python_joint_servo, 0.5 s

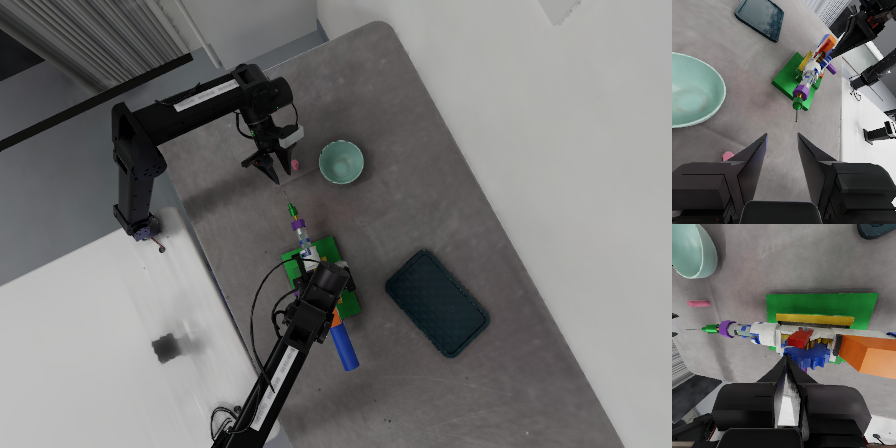R joints 34 115 109 -71 -15 43, 337 -28 148, 3 28 -96, -11 -95 -29, 0. L joints 8 126 109 -88 49 73, 392 232 124, -10 -75 -65, -82 -31 48, 38. Camera 413 -17 936, 5 10 -99, 88 -47 0
right.servo_j([0.592, 2.005, 1.909, -1.239, -0.257, 0.753])
right.gripper.move(0.000)
left.servo_j([0.141, 2.195, 1.901, -1.531, 0.851, 1.267])
left.gripper.move(0.038)

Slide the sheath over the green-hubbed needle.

right.servo_j([0.530, 1.911, 1.769, -1.154, -0.326, 0.701])
left.servo_j([0.094, 2.124, 1.867, -1.325, 0.540, 1.148])
